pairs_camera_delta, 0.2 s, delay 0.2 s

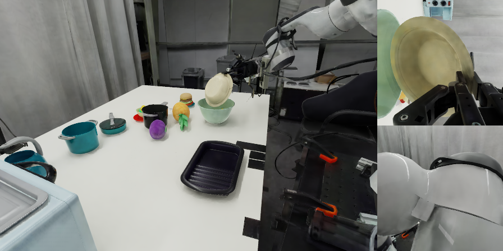R 157 -222 891, -86 31 -41, -7 -87 -49, 14. Camera 416, -3 -89 -45

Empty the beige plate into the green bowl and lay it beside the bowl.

position x=+1 y=+4 z=+0 rotation rx=-1.6 ry=+0.0 rz=-1.0 grip=-1
